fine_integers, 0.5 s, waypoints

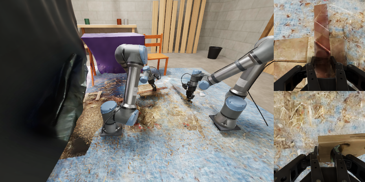R 293 -288 82, -11 8 -99, 99 -5 -12, 36. L 508 28 90, 12 -40 -91, -97 -22 -3, 42. Camera -596 306 780, 84 -5 -54, -6 -100 0
29258,-28816,8185,-21879,-20621,437,3635,50753,2842,8984,22247,-17882,5079,4246

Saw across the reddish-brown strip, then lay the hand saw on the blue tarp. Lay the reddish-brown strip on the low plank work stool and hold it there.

29024,-29249,5872,-23999,-21640,3359,20,50740,2816,8994,22242,-17871,5077,168
